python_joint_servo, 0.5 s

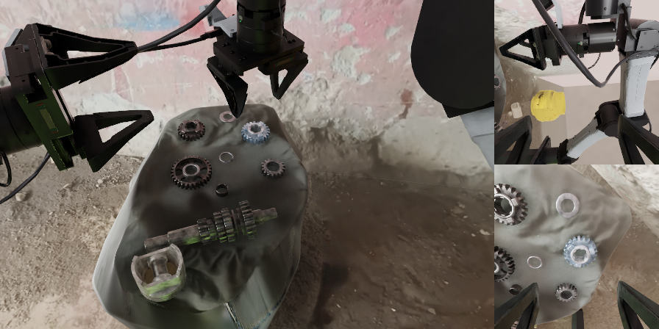R joints 34 141 134 -83 0 0, 398 -47 78, 0 0 -100, 55 -83 0, 72. L joints -20 83 16 68 44 -87, 271 85 190, 44 -90 1, -6 -2 100, 81. Camera -22 -17 408, 66 -3 -75, -2 -100 2
right.servo_j([0.585, 2.467, 2.339, -1.441, -0.001, -0.002])
right.gripper.move(0.072)
left.servo_j([-0.357, 1.446, 0.274, 1.183, 0.762, -1.517])
left.gripper.move(0.081)

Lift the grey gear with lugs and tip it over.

right.servo_j([0.581, 2.512, 2.211, -1.254, 0.001, -0.006])
